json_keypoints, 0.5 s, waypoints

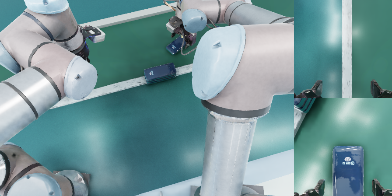R 692 -84 9, 0 -1 -100, 68 73 0, 85. L 397 250 180, 0 0 -100, 94 34 0, 87. Camera 77 -2 765, 38 6 -92, 9 -100 -3
{"right": {"points": [692.4, -82.8, 128.8, 656.4, -122.2, 9.1, 728.5, -45.3, 8.6]}, "left": {"points": [397.1, 249.9, 300.4, 447.0, 268.8, 180.2, 346.1, 231.8, 180.6]}}

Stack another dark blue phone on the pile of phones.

{"right": {"points": [690.8, -81.8, 124.6, 656.0, -119.8, 4.9, 725.8, -45.5, 4.4]}, "left": {"points": [397.0, 249.9, 300.3, 446.6, 268.7, 180.2, 346.2, 231.9, 180.5]}}
